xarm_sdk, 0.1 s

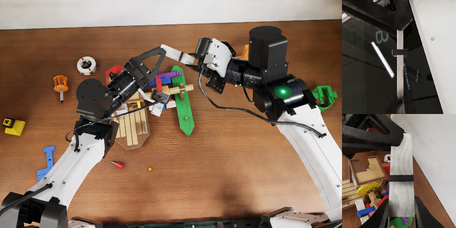R 380 -36 342, 49 76 -42, 86 -37 34, 22. L 393 37 361, 62 -76 18, 45 16 -88, 4. Camera 19 32 914, 37 -2 -93, -4 -100 0
right.set_servo_cartesian([379.7, -35.7, 342.1, 140.5, -57.2, 101.6])
right.set_gripper_position(193)
left.set_servo_cartesian([392.7, 37.3, 361.4, -78.3, 26.4, -135.3])
left.set_gripper_position(36)

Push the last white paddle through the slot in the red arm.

right.set_servo_cartesian([378.8, -33.0, 350.2, 137.6, -57.3, 105.1])
right.set_gripper_position(0)
left.set_servo_cartesian([393.4, 37.1, 359.5, -78.6, 26.4, -135.5])
left.set_gripper_position(0)
